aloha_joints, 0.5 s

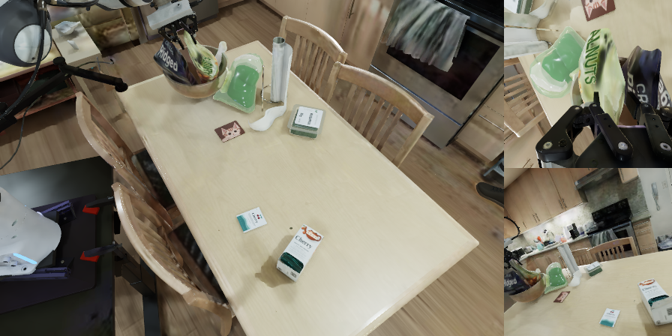R joints 27 35 24 -85 -31 127 -26, 563 516 289, 29 2 -96, -96 6 -29, 44. Camera 502 -491 915, 16 55 -82, 96 -28 0
[0.464, 0.617, 0.422, -1.476, -0.541, 2.221, -0.455, 0.50]

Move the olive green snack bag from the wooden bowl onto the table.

[0.464, 0.646, 0.407, -1.486, -0.561, 2.284, -0.426, 0.50]
